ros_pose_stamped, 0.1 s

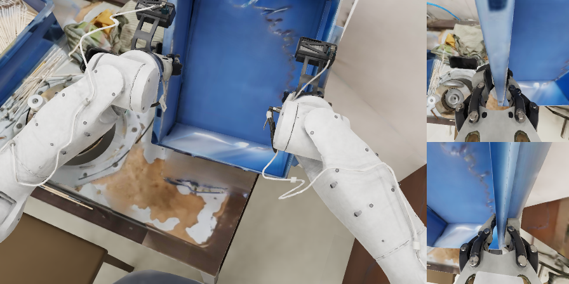R 628 -24 236, 68 9 -73, 13 -99 -1, 11. L 598 275 241, 69 8 -72, 10 -100 -1, 21. Camera 180 -4 996, 34 14 -93, 38 -92 0
right_pose: {position: {x: 0.6277, y: -0.0236, z: 0.2362}, orientation: {x: -0.927, y: -0.059, z: -0.368, w: 0.027}}
right_gripper: {position: 0.0111}
left_pose: {position: {x: 0.5982, y: 0.2751, z: 0.2412}, orientation: {x: -0.926, y: -0.042, z: -0.374, w: 0.023}}
left_gripper: {position: 0.0209}

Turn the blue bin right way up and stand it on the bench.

right_pose: {position: {x: 0.6172, y: -0.0198, z: 0.2304}, orientation: {x: -0.954, y: -0.047, z: -0.297, w: 0.019}}
right_gripper: {position: 0.0000}
left_pose: {position: {x: 0.5931, y: 0.2807, z: 0.2359}, orientation: {x: -0.948, y: -0.035, z: -0.315, w: 0.016}}
left_gripper: {position: 0.0000}
